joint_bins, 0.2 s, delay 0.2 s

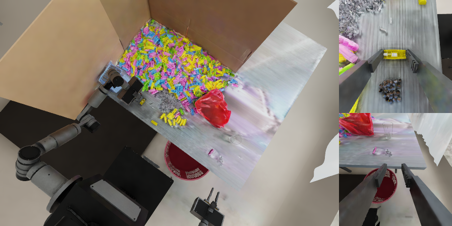R joints 65 -69 -68 -139 28 65 2, 317 -407 116, 79 -1 -61, 1 -100 3, 31. L joints -127 -90 99 -68 -35 100 76, 510 254 16, -2 -49 -87, -100 3 0, 44. Camera 391 -46 1232, 13 9 -99, 57 -82 0

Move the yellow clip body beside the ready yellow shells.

128 128 128 128 128 128 128 83 128 125 127 109 131 140 108 77
